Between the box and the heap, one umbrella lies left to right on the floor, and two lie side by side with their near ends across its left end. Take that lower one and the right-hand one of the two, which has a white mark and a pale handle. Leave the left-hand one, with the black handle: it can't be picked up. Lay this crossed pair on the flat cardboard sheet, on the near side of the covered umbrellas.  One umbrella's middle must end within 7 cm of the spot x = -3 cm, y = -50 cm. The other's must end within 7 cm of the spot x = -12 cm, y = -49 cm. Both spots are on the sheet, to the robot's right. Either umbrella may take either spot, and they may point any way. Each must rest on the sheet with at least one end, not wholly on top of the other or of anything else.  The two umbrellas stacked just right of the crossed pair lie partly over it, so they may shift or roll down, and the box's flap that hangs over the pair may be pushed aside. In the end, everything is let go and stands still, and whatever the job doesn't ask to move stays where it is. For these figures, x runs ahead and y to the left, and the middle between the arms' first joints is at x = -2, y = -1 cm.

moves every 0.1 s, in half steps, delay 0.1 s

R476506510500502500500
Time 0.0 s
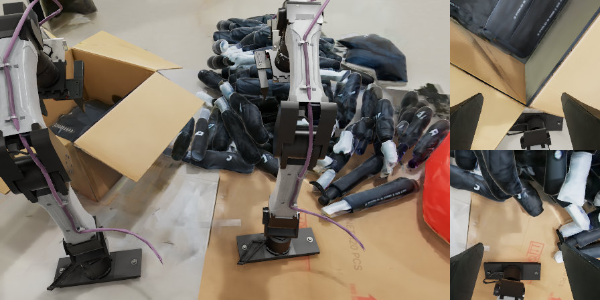C545 R538631431493590543599501515087 L403627410494587548599499514087

R452512521502504500500
R409524538502508502494
R383532550501516504494
R366538556499522504492
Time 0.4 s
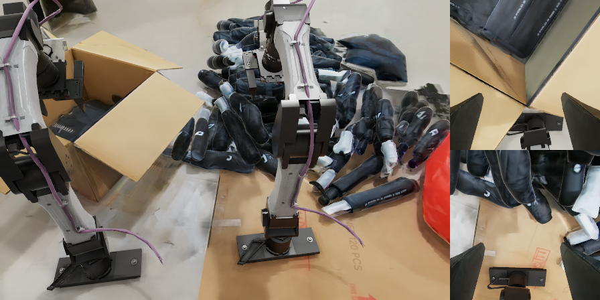C545 R525633436491589544598501518082 L403627410494587548599499514087

R365538558499528504495
R365534562503530505493
R364520570511532506495
R363518572513530508492
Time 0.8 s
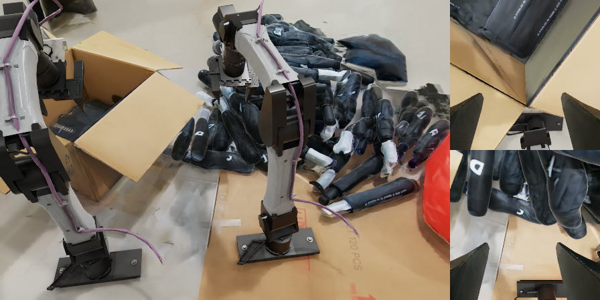C545 R501643445495591541599501511073 L403627410494587548599499514087

R363522572513530508495
R393560562505526509500
R419594552496522510500
R463620533487516508500
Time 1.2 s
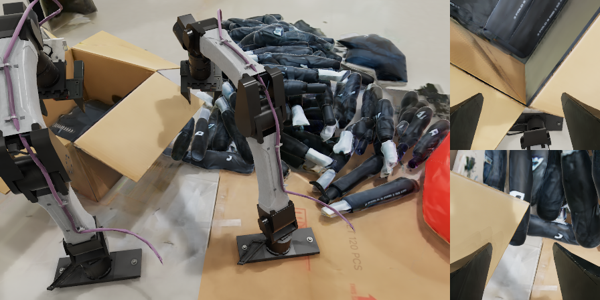C545 R481654455496590543600504502068 L403627410494587548599499514087

R485644516479510505500
R495632503477504504500
R502608502481502507500
R503558505489502506500
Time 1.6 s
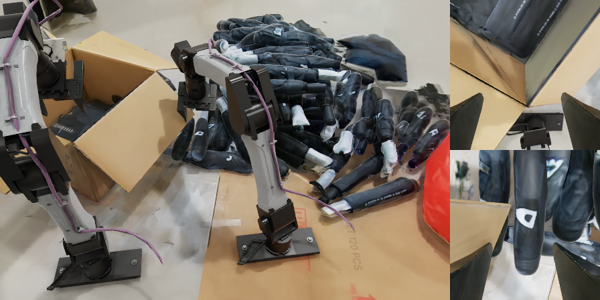C545 R479676456496594534600505499068 L403627410494587548599499514087

R502524502493502505500
R497506504
R497504506
R499504506
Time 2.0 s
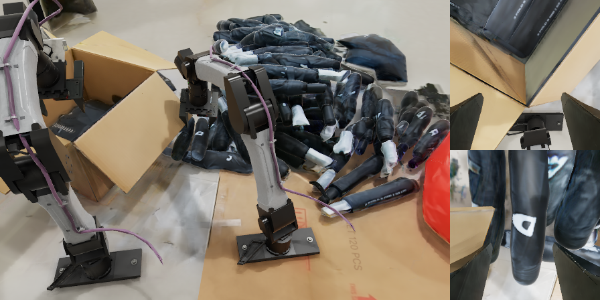C545 R479678456495595532600506498068 L403627410494587548599499514087

R499504506
R499502506
R499500506
R499496506
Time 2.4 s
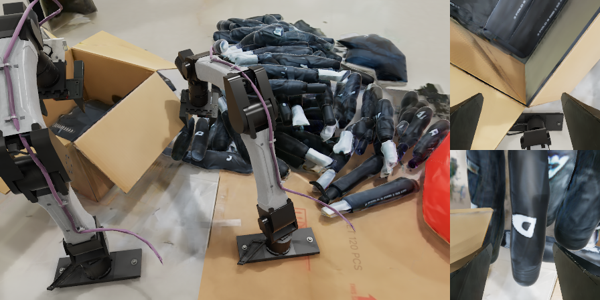C545 R479679456495595530600506498068 L403627410494587548599499514087

R497494506
R497494506
R497494506
R497494506
R497494504
R497494504
R500496502
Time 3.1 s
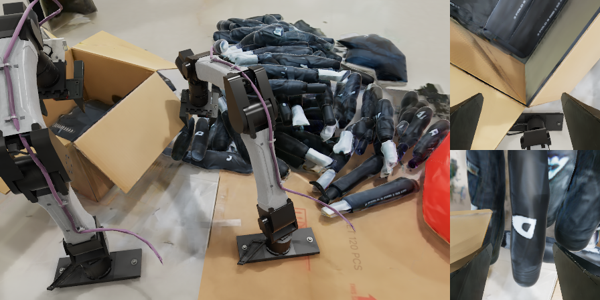C545 R479679456494595531600507498068 L403627410494587548599499514087

R500496502
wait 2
R500524500
R502548498502496500500
R508568489
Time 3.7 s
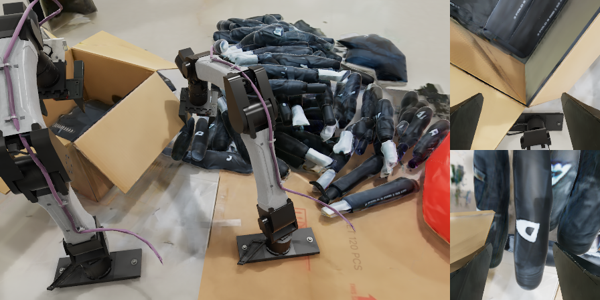C545 R477680459491593535599510498068 L403627410494587548599499514087

R516576474491496494500
R514566478491496494493
R514566476491496494493
R514552478491496494500
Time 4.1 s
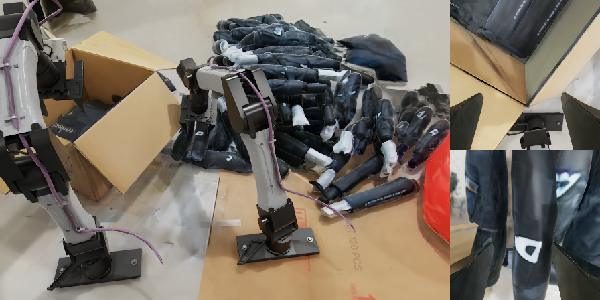C545 R478688459492593536600509498062 L403627410494587548599499514087

R512546474489496494500
R509542471489494494500
R509540469489494494500
R509540471489494494500
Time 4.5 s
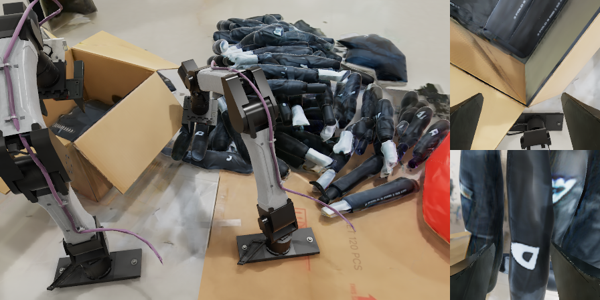C545 R479689459492593536600509497061 L403627410494587548599499514087

R506532473489494494500
R505520483493496495500
R506514487495496495500
R508512489497498495500
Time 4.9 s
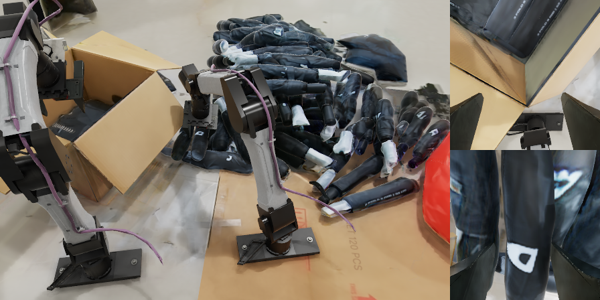C545 R479692458492594533600509499061 L403627410494587548599499514087

R508512489
R507512491
R509510491497500495500
R509510491
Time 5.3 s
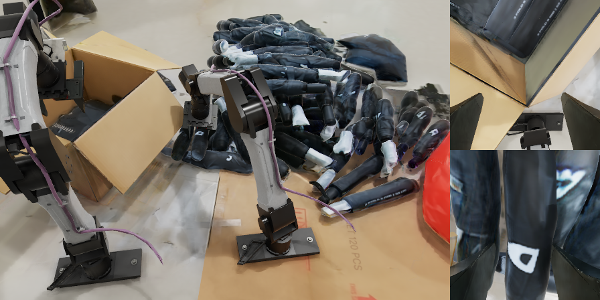C545 R479692457491594533600510499060 L403627410494587548599499514087

R509510493497500495460
R509510493497500495460
R501506494498500500460
R499506494498500500460
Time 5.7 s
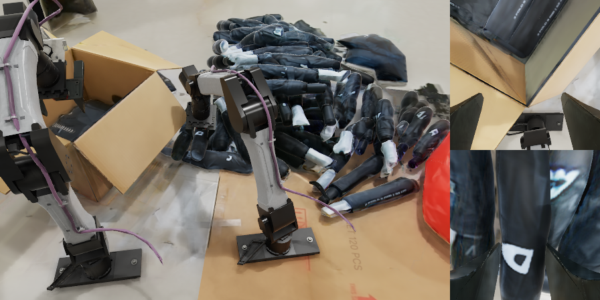C545 R480692457493594533600507499047 L403627410494587548599499514087

R501486484500502500460
R500466474504502501490
R497438457512504500490
R493410442516506499490
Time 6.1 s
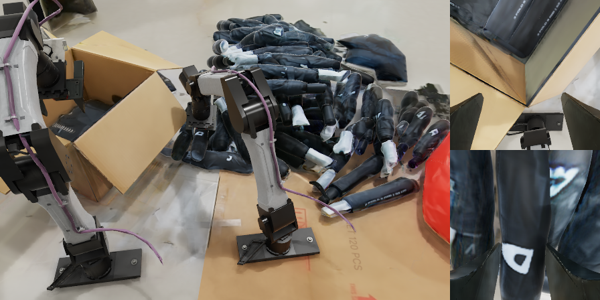C545 R480692454493594533600507499047 L403627410494587548599499514087

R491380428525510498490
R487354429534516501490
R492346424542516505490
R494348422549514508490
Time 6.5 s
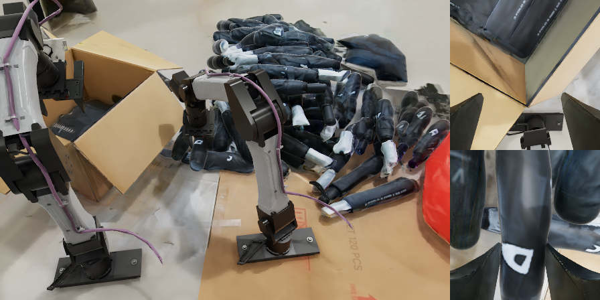C545 R480682436501594534600498501047 L403627410494587548599499514087

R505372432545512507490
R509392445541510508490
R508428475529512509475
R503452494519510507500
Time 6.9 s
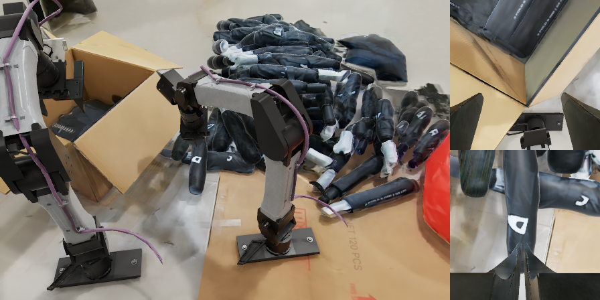C545 R482669424501588548600498501000 L403627410494587548599499514087

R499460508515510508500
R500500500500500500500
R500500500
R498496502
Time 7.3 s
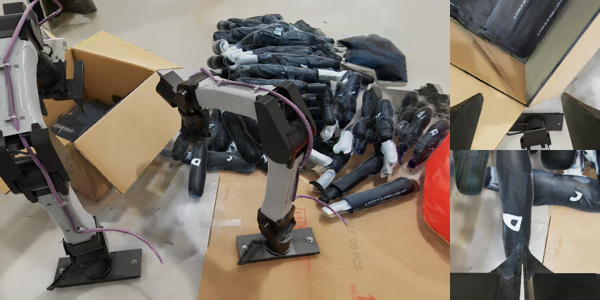C545 R483671423504588548600495500000 L403627410494587548599499514087

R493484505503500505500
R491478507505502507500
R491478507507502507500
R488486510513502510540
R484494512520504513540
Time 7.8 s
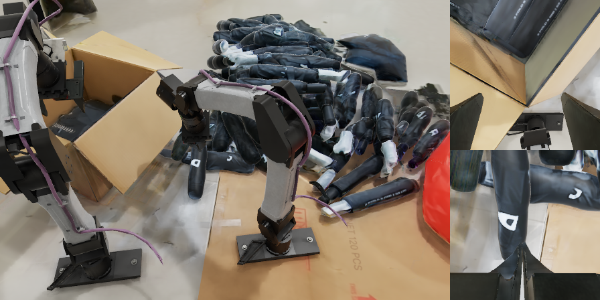C545 R483671423504588548600495500013 L403627410494587548599499514087

R487504508524504514540
R491506503524504512540
R491504505526506512537
R491504507528506513518
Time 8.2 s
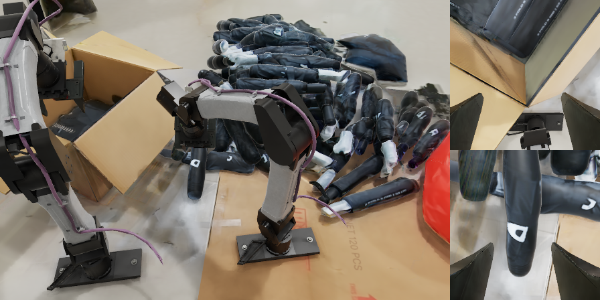C545 R480676425498582557600502501080 L403627410494587548599499514087

R493512505526508512500
R495518505526508512500
R497530504521508509500
R501538504515506506500
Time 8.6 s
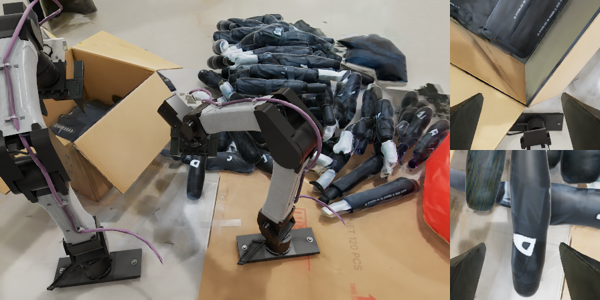C545 R478682426495575566600507500082 L403627410494587548599499514087

R502538502510506504494
R502540500506504501494
R502540500504504501490
R502540498502504500493
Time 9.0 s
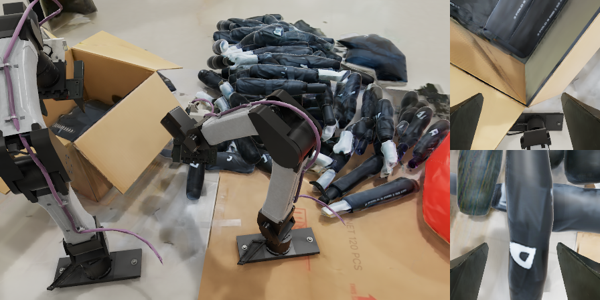C545 R478689426494573568600509499074 L403627410494587548599499514087

R500524498
R500512500
hold
hold
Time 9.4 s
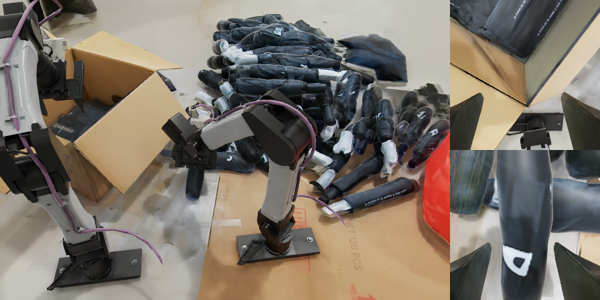C545 R479692426494573568600509499070 L403627410494587548599499514087

hold
hold
hold
hold
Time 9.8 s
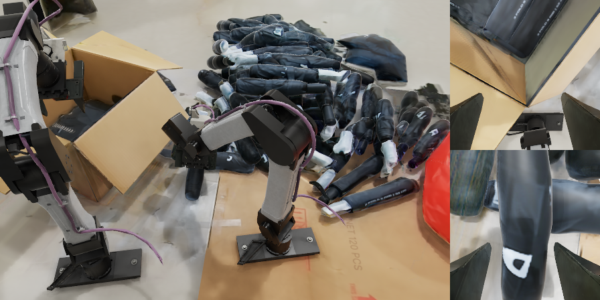C545 R479692426495572569600509498070 L403627410494587548599499514087

hold
hold
hold
R497508491498500498500
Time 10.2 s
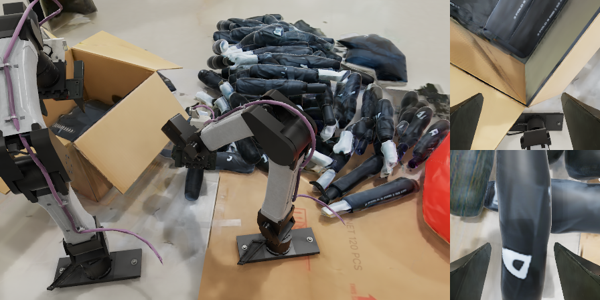C545 R479692426495572569600509498070 L403627410494587548599499514087

R496516485497500495500
R498518486495502493492
R502514488495502495492
R501506494
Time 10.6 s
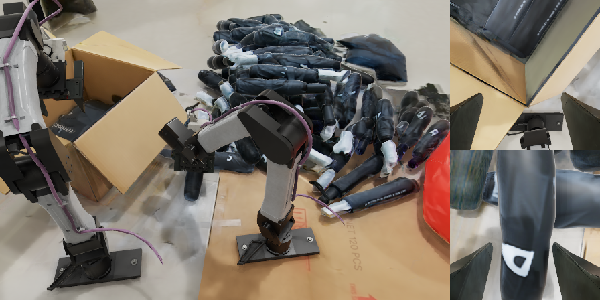C545 R478695424497574568600506497063 L403627410494587548599499514087

hold
hold
hold
hold
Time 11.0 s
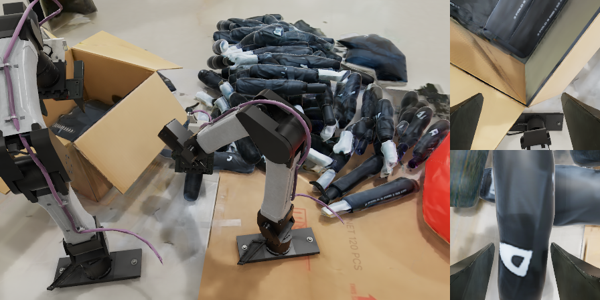C545 R478695424497574567600507497063 L403627410494587548599499514087

hold
R498496502
R497496504
R497494504
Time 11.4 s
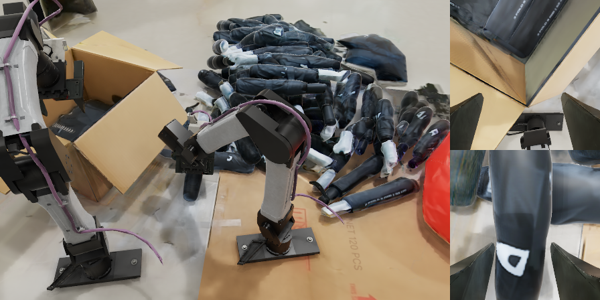C545 R479695424498574567600506497063 L403627410494587548599499514087

R497494504
R495494503
R495494503
R495494503
R495496503
R497496504
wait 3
R500500500500500500460
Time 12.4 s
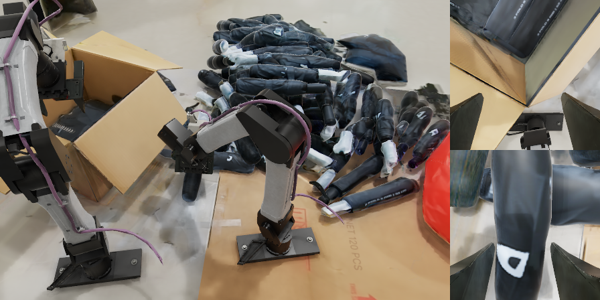C545 R478695424497574567600506497063 L403627410494587548599499514087

R500500500500500500460
R502500500500500498460
R502500500500500498460
R502480500500502498460
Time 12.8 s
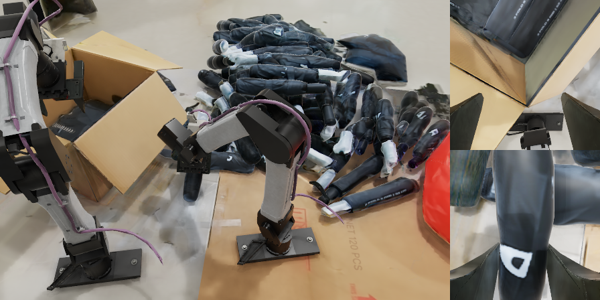C545 R478695424497574567600507497048 L403627410494587548599499514087

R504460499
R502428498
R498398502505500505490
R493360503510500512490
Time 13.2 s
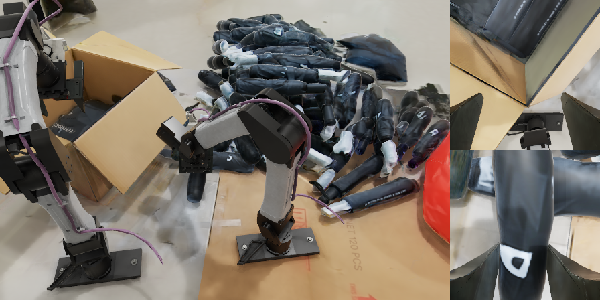C545 R482691421504578562600497497048 L403627410494587548599499514087

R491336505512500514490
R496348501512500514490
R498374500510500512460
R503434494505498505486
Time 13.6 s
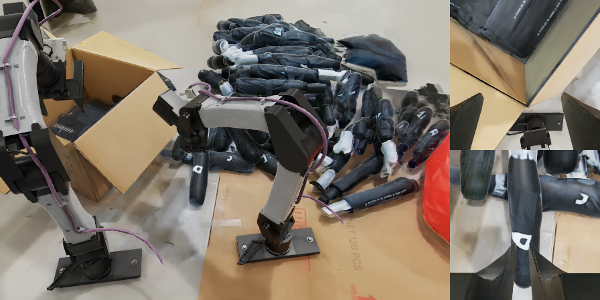C545 R482668421502576565600501497003 L403627410494587548599499514087

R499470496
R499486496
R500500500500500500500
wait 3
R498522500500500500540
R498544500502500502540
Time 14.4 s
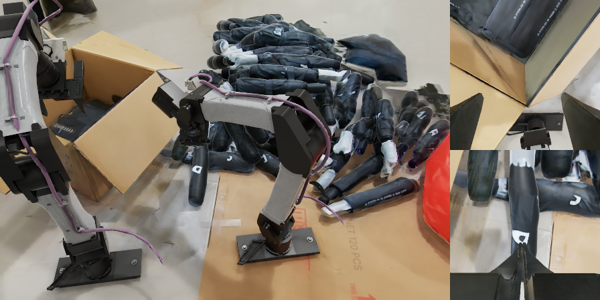C545 R482666422501576565600502496013 L403627410494587548599499514087

R498570498502500500540
R510594489499500496539
R510592489497500495533
R510592487497500493514
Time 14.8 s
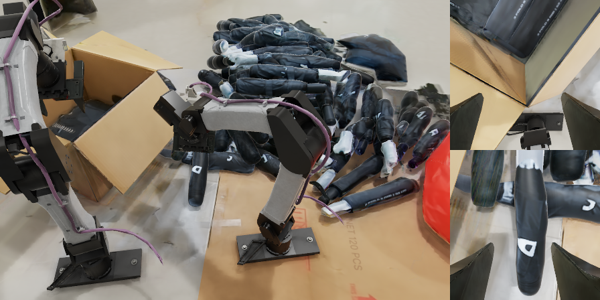C545 R480675423498573568600506497078 L403627410494587548599499514087

R510568487495500493500
R512546486495500493500
R510528489497500495500
R510526489
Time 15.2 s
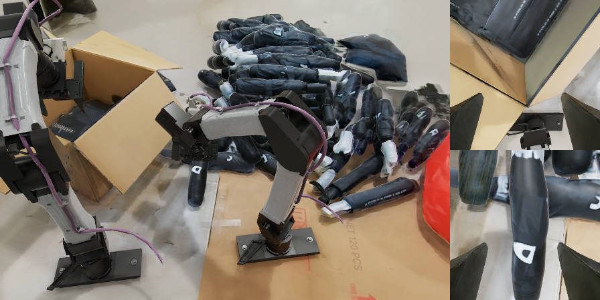C545 R480680423499573568600505497079 L403627410494587548599499514087

R510526489
R510526489
R507518491
R503512494
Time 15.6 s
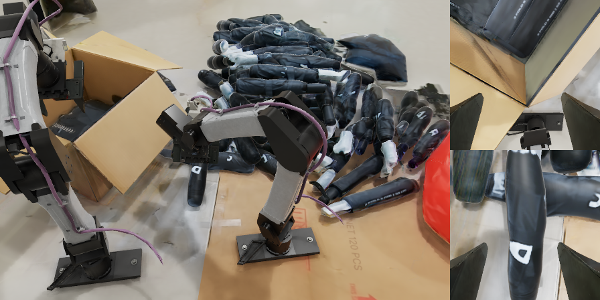C545 R481682422500574567600503497079 L403627410494587548599499514087

R500506498
R500504500
hold
hold
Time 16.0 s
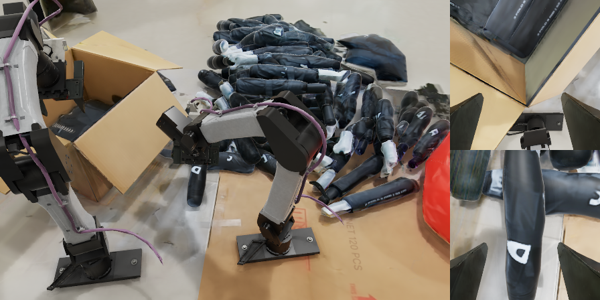C545 R481683421500574567600503497079 L403627410494587548599499514087

hold
R498524500
R496548497500504500500
R499562494498504498494
R501560494498504498494
R500548498498502500492
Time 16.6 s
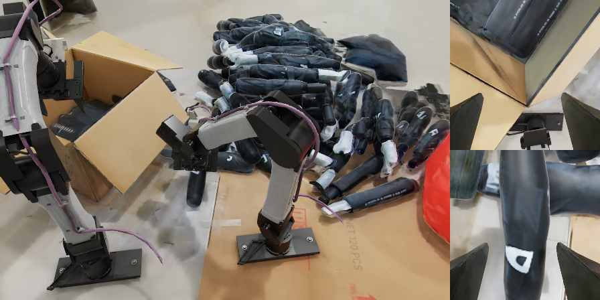C545 R480692421501574567600503495073 L403627410494587548599499514087

R502544498498502498495
R502528498
R502514498
hold
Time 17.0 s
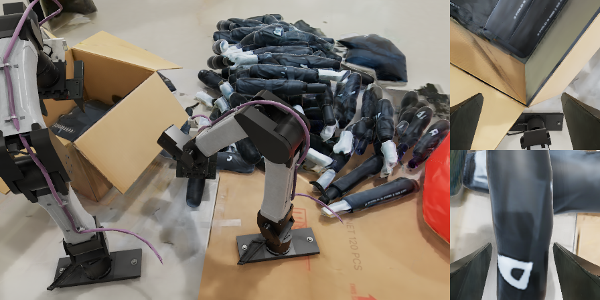C545 R481698421502575566600502495068 L403627410494587548599499514087

hold
hold
R500498500502500500460
R500498500502500500460
